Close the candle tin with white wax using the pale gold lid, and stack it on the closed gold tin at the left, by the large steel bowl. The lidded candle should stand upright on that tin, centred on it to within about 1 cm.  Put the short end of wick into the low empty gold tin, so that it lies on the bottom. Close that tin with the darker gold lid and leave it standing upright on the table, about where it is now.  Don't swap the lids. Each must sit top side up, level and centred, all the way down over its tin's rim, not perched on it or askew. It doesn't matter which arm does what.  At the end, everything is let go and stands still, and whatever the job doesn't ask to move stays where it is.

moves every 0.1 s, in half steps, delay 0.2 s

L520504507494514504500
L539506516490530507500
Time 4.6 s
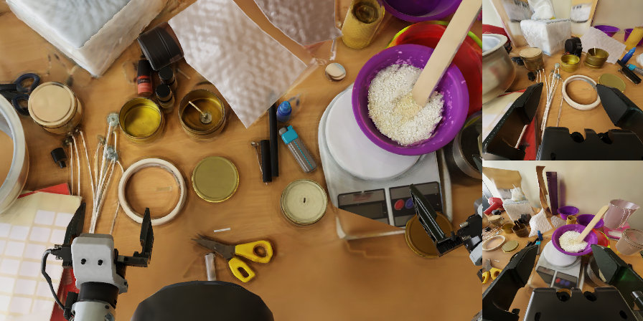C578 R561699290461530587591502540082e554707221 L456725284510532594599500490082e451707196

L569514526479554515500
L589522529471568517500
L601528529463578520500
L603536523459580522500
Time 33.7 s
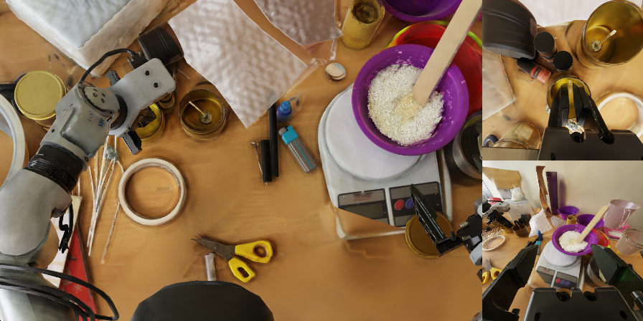C578 R561699290461530587591502540082e554707221 L466738319535591522555499417008e440679269

L494506500
L496504498
hold
hold
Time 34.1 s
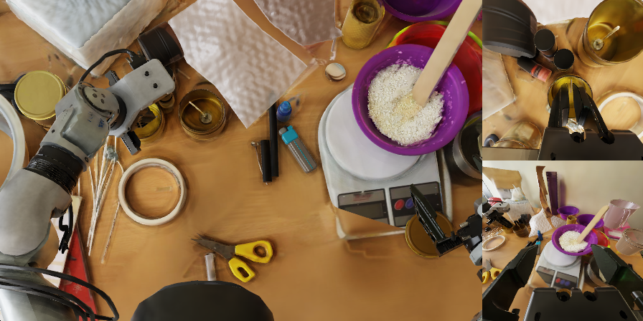C578 R561699290461530587591502540082e554707221 L466739319534591523555500416008e440679269

hold
R505524490490504497500
R511548481480508493500
R518586467465514488500 L498476498
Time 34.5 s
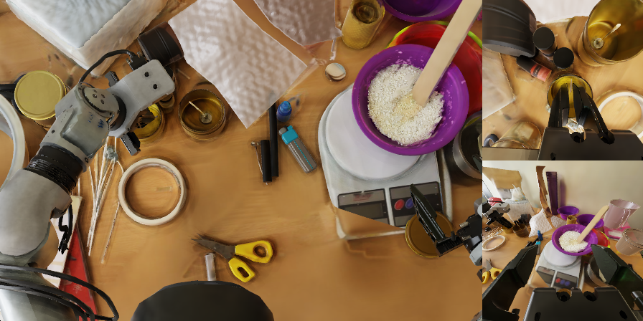C578 R561700289461531587591503540082e554707220 L465739319534591522555500416008e440679268

R524610459455518482500 L496452498
R524618455453518482500e495486448 L489432487504492496540
R524614457455518482500e496486458 L491430478509488490540
R520594465463514486500 L480442455519474481540
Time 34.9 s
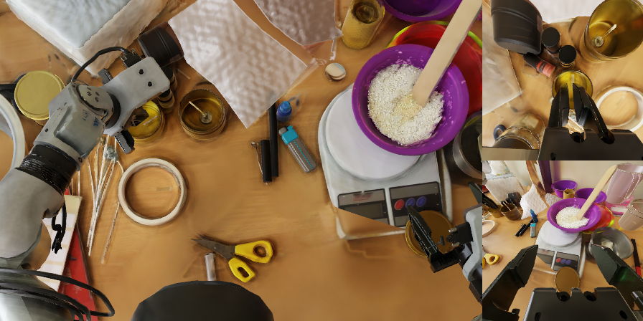C578 R565720281474557578595504529082e553706213 L462732318532591525558502418031e433676264

R517576473471512486500 L479456441529466476540
R513544483482508491500 L476460419538454468529
R509522490490506495500 L491450413548450464513
R506506496 L500444420548456466500
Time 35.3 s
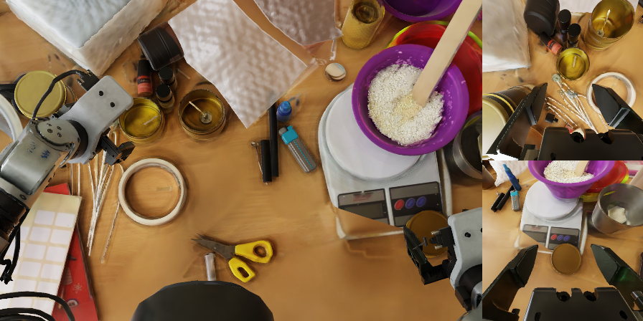C578 R567731277481570569597502524082e553705209 L451728305530583546577507437081e421671249

R506504496 L510442432544464468500
R506502496 L509448438538470472500
R506502496 L496462432533470476500
R504500498 L492468423529472477500
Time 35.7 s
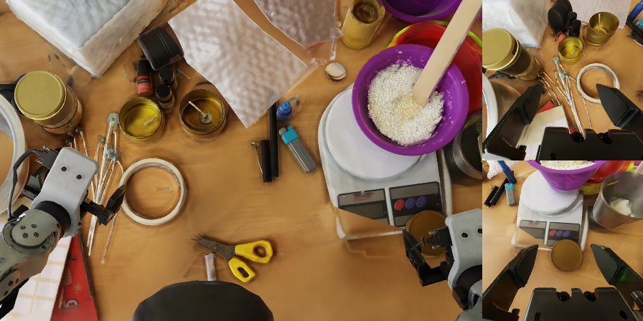C578 R567732277482571568597503523082e552705209 L448722290527567570591507458081e415663231

L488470417527474479500
L488474421525474481500
L490478425523476481500
L497486452515486487500
